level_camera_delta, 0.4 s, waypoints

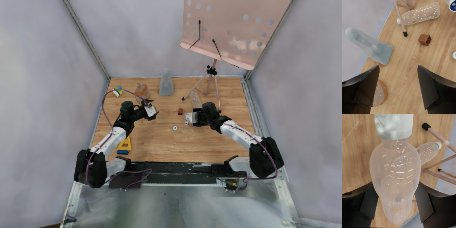R 161 851 469, -41 72 56, -1 -62 78, 58. L -119 760 480, 80 22 57, 39 53 -75, 68. Camera 964, -3 87 49, 100 3 0

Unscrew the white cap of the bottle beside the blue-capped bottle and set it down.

R438456498539503532459 L570476432514539538499
